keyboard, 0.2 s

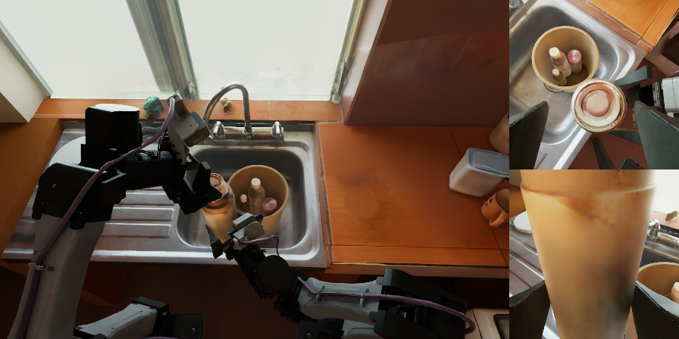R -89 656 299, -56 -14 82, 82 2 57, 72. L -104 499 314, 73 52 44, 55 -7 -83, 84. Camera 872, -2 83 56, 100 2 0

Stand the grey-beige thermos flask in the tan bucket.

R> x41 L> d1 f5 w2
